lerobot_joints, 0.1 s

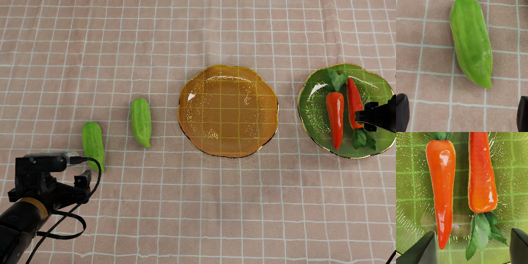R joints -14 99 -75 4 52 -15, 388 -386 133, 31 -3 -95, -3 -100 2, 51. L joints -14 63 -31 11 27 -25, 264 250 114, 55 -3 -83, 2 -100 5, 78. Camera 154 -27 745, 31 2 -95, 1 -100 -2
{"right_j1.pos": -13.9, "right_j2.pos": 98.8, "right_j3.pos": -75.4, "right_j4.pos": 3.9, "right_j5.pos": 52.0, "right_j6.pos": -15.1, "right_grip.pos": 50, "left_j1.pos": -13.7, "left_j2.pos": 63.2, "left_j3.pos": -31.2, "left_j4.pos": 10.5, "left_j5.pos": 27.4, "left_j6.pos": -24.9, "left_grip.pos": 77}

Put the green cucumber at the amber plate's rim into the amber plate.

{"right_j1.pos": -10.3, "right_j2.pos": 78.3, "right_j3.pos": -53.5, "right_j4.pos": 2.5, "right_j5.pos": 43.7, "right_j6.pos": -10.1, "right_grip.pos": 51, "left_j1.pos": -18.9, "left_j2.pos": 82.2, "left_j3.pos": -48.3, "left_j4.pos": 18.3, "left_j5.pos": 39.6, "left_j6.pos": -42.3, "left_grip.pos": 77}
